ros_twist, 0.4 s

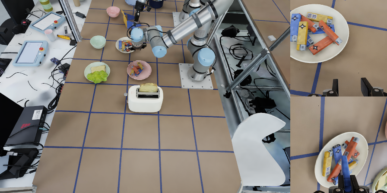R 517 -29 161, 26 53 -81, -12 85 52, 12. L 484 217 122, 0 -51 -86, -98 -19 11, 38. Camera 456 1138 999, -4 -49 -87, -100 -1 5

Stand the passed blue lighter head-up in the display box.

right_twist: {linear: {x: 0.013, y: -0.056, z: 0.002}, angular: {x: -0.16, y: -0.04, z: 0.07}}
right_gripper: {position: 0.000}
left_twist: {linear: {x: -0.012, y: 0.049, z: 0.000}, angular: {x: 0.17, y: 0.06, z: 0.12}}
left_gripper: {position: 0.038}
